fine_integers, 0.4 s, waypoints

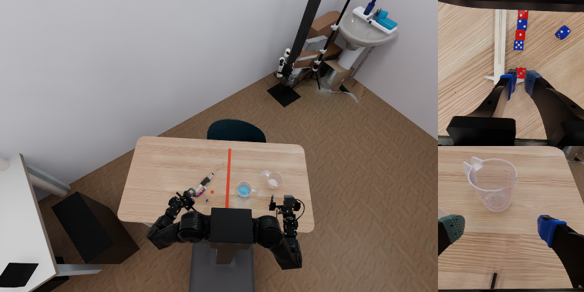R 238 -304 101, 87 3 -49, 3 -100 1, 95. L 205 214 37, 35 -28 -90, -63 -77 -1, 13. Camera -121 39 1347, 47 2 -88, 5 -100 0
23828,-30430,10065,-26992,-514,-15837,9484,20452,21419,3718,27515,-9868,6469,1281

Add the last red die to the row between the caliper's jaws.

23851,-30407,10084,-26984,-523,-15841,9500,21516,20894,2646,27454,-9715,6558,860
